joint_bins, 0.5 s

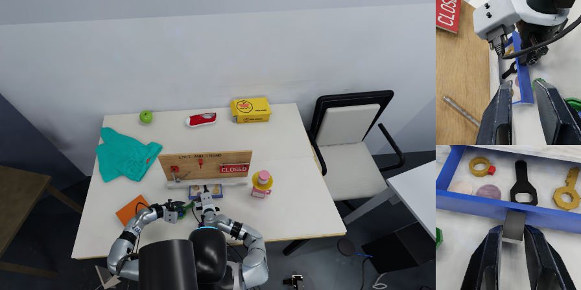R joints -53 -15 53 1 76 28 -66, 345 20 25, 77 13 -62, 17 -99 0, 18. L joints -40 81 -44 0 -20 -34 -30, 291 117 125, 35 -82 -46, -71 9 -70, 19. Camera -82 -23 1177, 55 -2 -84, -5 -100 -1

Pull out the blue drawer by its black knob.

136 125 132 112 127 127 118 30 128 128 128 128 128 128 128 64
